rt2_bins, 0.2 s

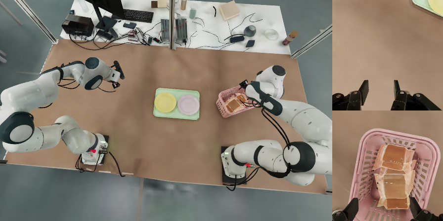R 412 -538 233, 10 3 -99, -77 -63 -10, 88. L 423 381 243, 25 -5 -97, -84 -51 -19, 46. Camera -146 -16 1266, 35 2 -94, 8 -100 1

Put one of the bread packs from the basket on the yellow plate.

0 133 115 123 129 129 115 0 128 128 128 128 128 128 121
